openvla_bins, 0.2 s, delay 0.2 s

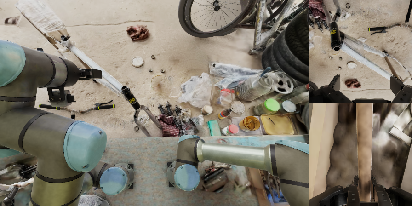R 961 458 815, -3 38 92, -24 -90 36, 23. L -247 -97 512, -1 -13 99, -100 3 -1, 88. Camera 1135, 3 -38 -93

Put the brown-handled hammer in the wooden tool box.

128 128 128 128 129 128 169 128 128 128 128 128 128 255
